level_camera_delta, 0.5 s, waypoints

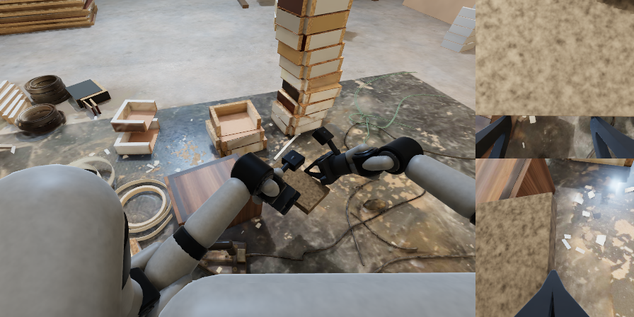R 204 530 452, -59 71 38, 71 22 67, 0. L 116 542 377, 41 84 35, 67 -2 -74, 69. Base. Camera 740, 0 72 69, 100 1 0

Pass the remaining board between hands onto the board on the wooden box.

R442499505500500500500 L442502505501500499501 B500500499
